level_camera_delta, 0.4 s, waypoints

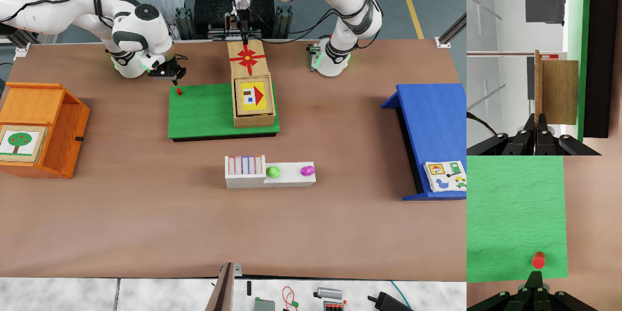R -270 884 646, 0 100 0, -100 0 -1, 0. L 45 887 864, 4 -3 -100, 0 100 -3, 5. Camera 1049, -1 95 32, 100 1 0

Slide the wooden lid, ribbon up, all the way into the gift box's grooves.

R500500500500500500500 L498495496502501500495
